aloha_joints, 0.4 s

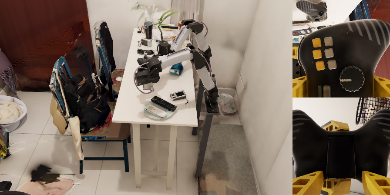R joints 38 118 66 59 -28 86, 392 180 223, 40 91 10, 15 5 -99, 45. L joints 20 118 106 -81 67 -77, 417 219 228, 30 -87 -40, 95 26 16, 68. Camera 316 1607 1203, 6 -76 -65, -100 -7 -1
[0.350, 2.052, 1.844, -1.419, 1.168, -1.340, 0.72, 0.665, 2.065, 1.144, 1.035, -0.487, 1.498, 0.48]

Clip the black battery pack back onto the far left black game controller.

[0.338, 2.047, 1.838, -1.407, 1.193, -1.344, 0.49, 0.664, 2.022, 1.110, 1.019, -0.464, 1.491, 0.49]
